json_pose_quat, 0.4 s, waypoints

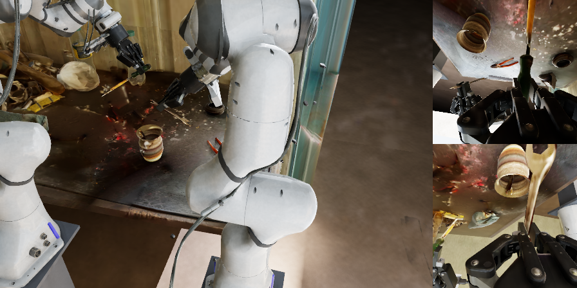R 435 65 227, -24 72 -66, -94 -33 -2, 14. L 584 192 263, -10 -62 -78, 99 0 -13, 20. Camera -520 -370 897, 76 20 -62, 26 -97 0
{"right": {"position": [0.435, 0.065, 0.227], "rotation": [0.248, -0.745, 0.522, 0.333], "gripper": 0.014}, "left": {"position": [0.584, 0.192, 0.263], "rotation": [0.187, 0.651, 0.682, -0.274], "gripper": 0.020}}

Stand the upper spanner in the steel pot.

{"right": {"position": [0.428, 0.159, 0.253], "rotation": [0.335, -0.632, 0.487, 0.501], "gripper": 0.000}, "left": {"position": [0.584, 0.191, 0.263], "rotation": [0.189, 0.650, 0.682, -0.275], "gripper": 0.000}}
